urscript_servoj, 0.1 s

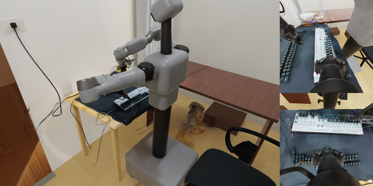R joints -138 -65 96 93 10 28 -71, 407 -38 37, -15 0 -99, -2 100 1, 16. L joints 146 12 -91 -129 -39 14 46, 240 93 35, -12 -64 -76, -98 19 0, 0. Camera -585 946 831, 55 -65 -53, -76 -65 0
servoj([-2.4080, -1.1426, 1.6714, 1.6315, 0.1758, 0.4908, -1.2459]) # right
rq_move(208) # right
servoj([2.5501, 0.2089, -1.5906, -2.2499, -0.6804, 0.2482, 0.7950]) # left
rq_move(255) # left

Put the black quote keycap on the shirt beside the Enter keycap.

servoj([-2.4570, -1.1426, 1.6793, 1.5326, 0.1636, 0.5576, -1.2640]) # right
rq_move(226) # right
servoj([2.5546, 0.2102, -1.5851, -2.2483, -0.6731, 0.2570, 0.7901]) # left
